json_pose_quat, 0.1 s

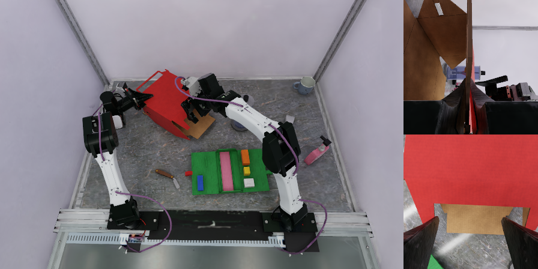R 430 65 157, 42 62 -66, 81 -59 -3, 86. L 541 281 125, 66 -75 -2, 1 -1 100, 2. Camera -153 -5 970, 50 4 -87, 2 -100 -4
{"right": {"position": [0.430, 0.065, 0.157], "rotation": [0.200, -0.814, -0.409, -0.360], "gripper": 0.086}, "left": {"position": [0.541, 0.281, 0.125], "rotation": [0.657, 0.667, 0.252, 0.246], "gripper": 0.002}}

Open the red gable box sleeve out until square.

{"left": {"position": [0.547, 0.294, 0.125], "rotation": [0.657, 0.660, 0.261, 0.254], "gripper": 0.000}}
